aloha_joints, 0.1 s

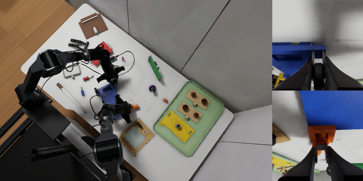R joints 50 115 -55 -53 41 -61, 298 -113 49, 46 -22 -86, 42 91 -1, 20. L joints -22 134 -89 -35 58 -69, 353 50 39, -22 -46 -86, 92 -39 -3, 19. Camera 204 -239 1191, 16 14 -98, 64 -77 0
[-0.379, 2.332, -1.558, -0.612, 1.019, -1.200, 0.19, 0.869, 2.003, -0.958, -0.933, 0.718, -1.062, 0.20]

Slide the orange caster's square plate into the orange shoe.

[-0.352, 2.323, -1.581, -0.641, 0.972, -1.246, 0.00, 0.898, 2.010, -0.956, -0.899, 0.703, -1.070, 0.00]
